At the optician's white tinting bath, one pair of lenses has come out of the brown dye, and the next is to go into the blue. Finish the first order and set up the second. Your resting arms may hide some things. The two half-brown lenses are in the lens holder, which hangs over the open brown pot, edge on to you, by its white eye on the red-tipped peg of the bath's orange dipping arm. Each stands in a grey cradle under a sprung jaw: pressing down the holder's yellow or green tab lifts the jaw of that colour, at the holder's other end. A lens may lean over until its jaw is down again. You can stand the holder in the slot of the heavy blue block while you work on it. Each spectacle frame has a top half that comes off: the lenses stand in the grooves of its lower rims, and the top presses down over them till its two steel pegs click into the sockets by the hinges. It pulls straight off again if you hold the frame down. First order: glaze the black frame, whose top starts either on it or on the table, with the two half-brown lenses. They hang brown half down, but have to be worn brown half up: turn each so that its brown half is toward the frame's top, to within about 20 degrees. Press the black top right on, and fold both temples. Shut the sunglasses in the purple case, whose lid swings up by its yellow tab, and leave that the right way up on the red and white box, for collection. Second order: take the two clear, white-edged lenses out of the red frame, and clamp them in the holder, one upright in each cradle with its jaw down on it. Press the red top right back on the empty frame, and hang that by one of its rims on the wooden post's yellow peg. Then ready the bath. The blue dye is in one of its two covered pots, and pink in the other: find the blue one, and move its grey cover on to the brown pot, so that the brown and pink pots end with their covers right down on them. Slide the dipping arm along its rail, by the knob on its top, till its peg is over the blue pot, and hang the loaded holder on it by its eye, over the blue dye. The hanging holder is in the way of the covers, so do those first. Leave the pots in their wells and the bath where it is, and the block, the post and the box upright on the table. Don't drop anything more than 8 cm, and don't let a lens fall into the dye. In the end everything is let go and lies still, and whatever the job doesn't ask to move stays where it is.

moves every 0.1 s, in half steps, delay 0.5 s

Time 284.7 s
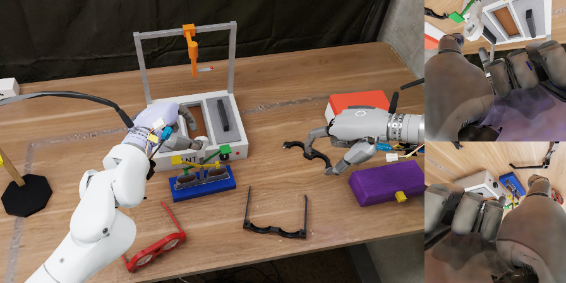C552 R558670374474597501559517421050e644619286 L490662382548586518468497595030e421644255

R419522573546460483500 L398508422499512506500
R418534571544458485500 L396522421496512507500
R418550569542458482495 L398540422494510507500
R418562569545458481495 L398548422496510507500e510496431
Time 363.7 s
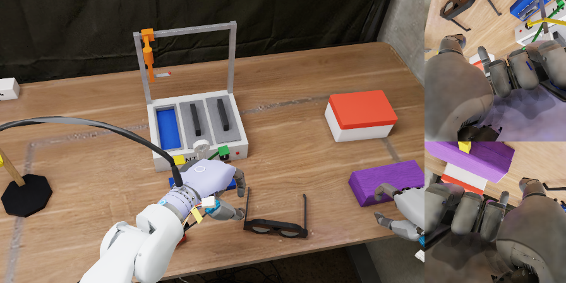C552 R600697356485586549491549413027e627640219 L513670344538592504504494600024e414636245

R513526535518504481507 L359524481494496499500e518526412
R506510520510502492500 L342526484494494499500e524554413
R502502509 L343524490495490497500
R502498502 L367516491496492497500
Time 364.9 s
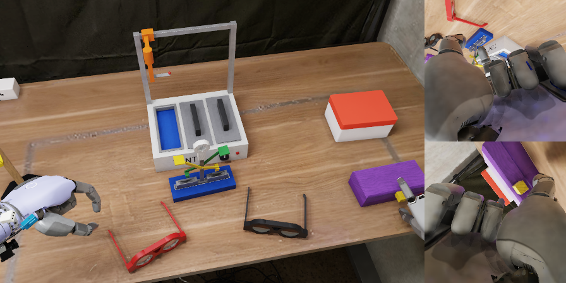C552 R620706367518561577514576436062e623650229 L443673337542591501498500600024e407618215

hold
R498502512
R497504522
R495506536
R493508545
R491488533496498497500
R493466515493498496500
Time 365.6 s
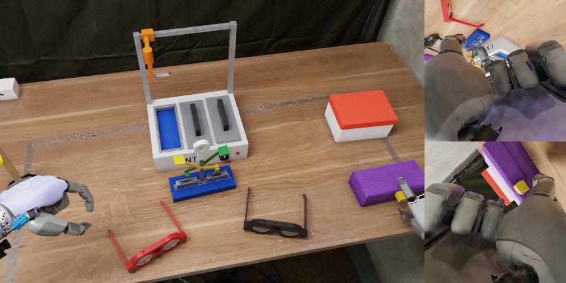C552 R620706367518561577514576436062e622650230 L440673337542591502497499600024e407619215

R496454509484498497496
R496456511478498496500
R491452523473498492495
R490452529469498490500
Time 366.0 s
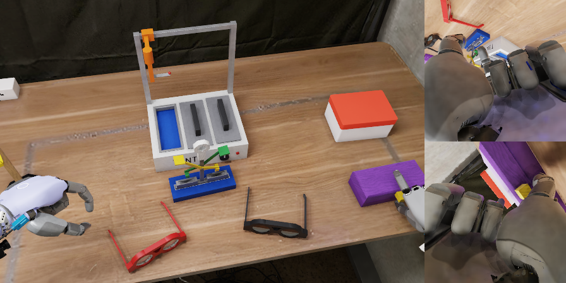C552 R619707375518562576514575435062e623651234 L440673337542591502497499600024e407619215

R486450538469496490495
R485454544471496490500
R485456554471498490495
R484462558471498492500
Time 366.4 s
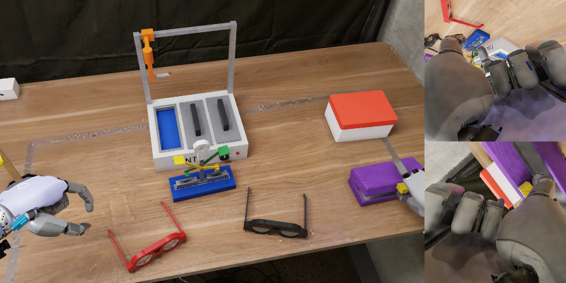C552 R618700377520571567515566426060e628648235 L440673337542591502497499600024e407619215

R483468564471498492495
R485480564471498490500e522468619
R485490560475498491500e512468611
R487496554479498494500
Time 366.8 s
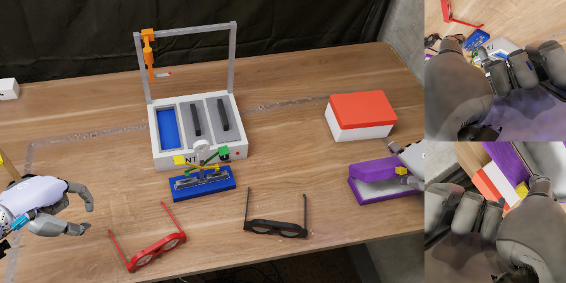C552 R616693385524586545519542411051e636642246 L440673337542591502497499600024e407619215

R486502546488498498500
R489502545
R493474523
R498440508
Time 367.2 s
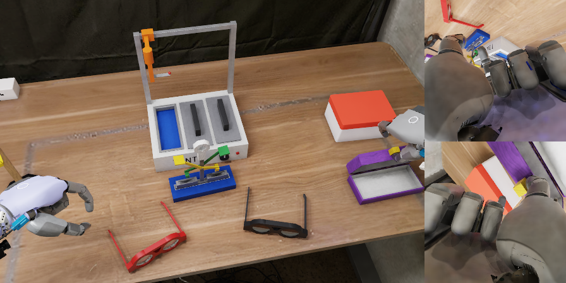C552 R613689396529592527521521405045e640638266 L440673337542591502497499600024e407619215

R501448504
R501478504
hold
hold
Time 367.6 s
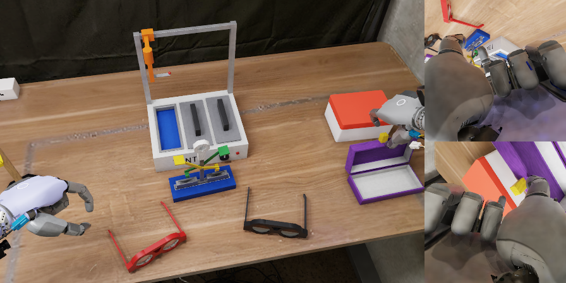C552 R611690403529593522521516404045e640636277 L440673337542591502497499600024e407619215

hold
hold
R481500484498502500500
R461498470500506502500
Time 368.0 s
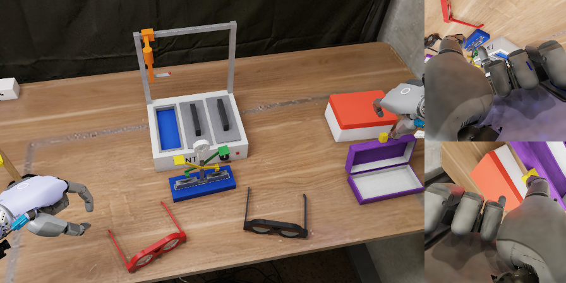C552 R611682404529593522522516404045e640634278 L440673337542591502497499600024e407619215

R415498437499512506495
R384500411496516507495
R360504397498514512500
R358508395498514512500
R357522393496514511500
R353534392495514513500
R349552389495514513500
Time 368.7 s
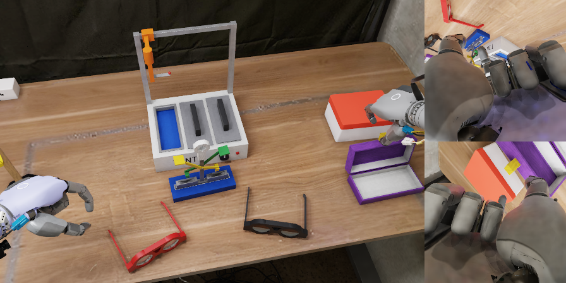C552 R598681394530594518512515402040e637641272 L440673337542591502497499600024e407619215

R348562387493514513500e412560463
R349570389491512512495e401554455
R354570394491510512495
R390556418492508511500
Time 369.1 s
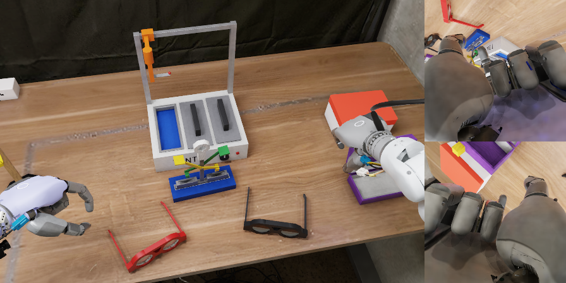C552 R576683377527595515499516401040e628651265 L440673337542591502497499600024e407619215

R425544439493504507500
R467522471e460506465
R489512485e479502475
R503506495
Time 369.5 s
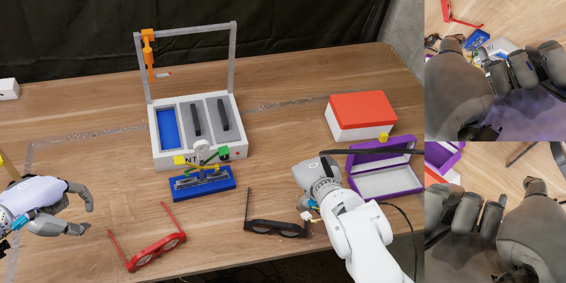C552 R547695356521597511484514402034e609663256 L440673337542591502497499600024e407619215

R502502498
hold
hold
hold
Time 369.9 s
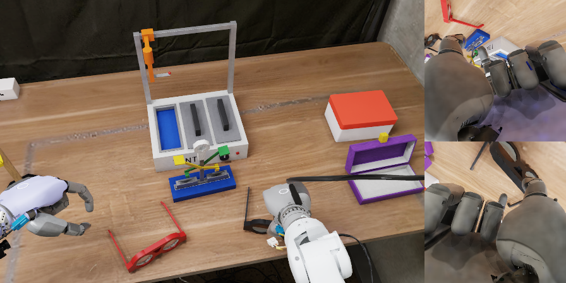C552 R537700349518598507483511402034e599666250 L440673337542591502497499600024e407619215

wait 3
R502508500
R504518501
R508534502
R512544502
R512538502e502496480
R510528500e498498481
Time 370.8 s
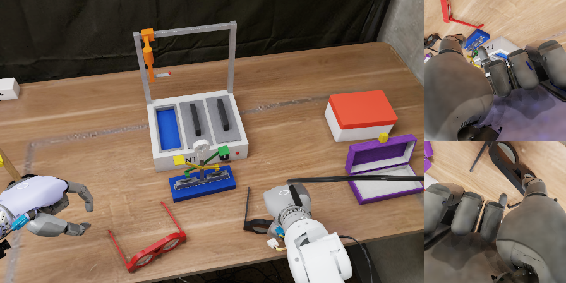C552 R537700349519598507482510402034e598666248 L440673337542591502497499600024e407619215

R504514499500500502467
R502506498500498500467
R502500500500500500495
R502500500500500500495
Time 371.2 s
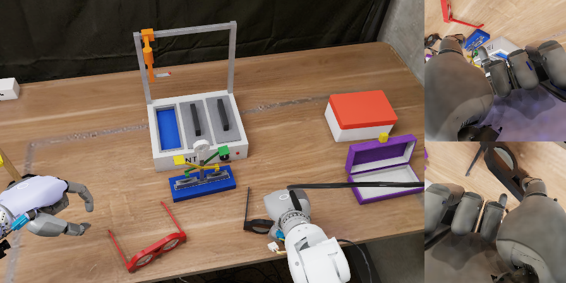C552 R538706349518598507483511402034e599666247 L440673337542591502497499600024e407619215

R500500500500500500495
hold
hold
hold
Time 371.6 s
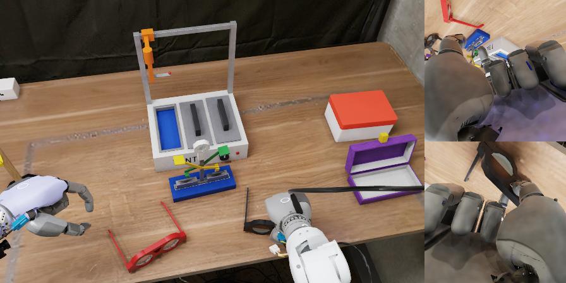C552 R539709349518598507483511402009e599665245 L440673337542591502497499600024e407619215

hold
R500476500
R500452498
R499458506
R498478508
R499494504
R499496504
R499496504
R499496504
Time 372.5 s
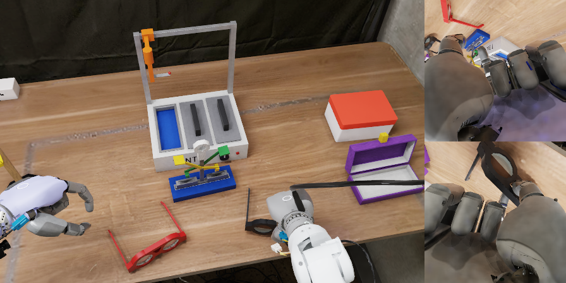C552 R539704349518598507483510402009e599665245 L440673337542591502497499600024e407619215

R499496504
R499496504
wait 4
R495490495498498510495
R490480490498498518495
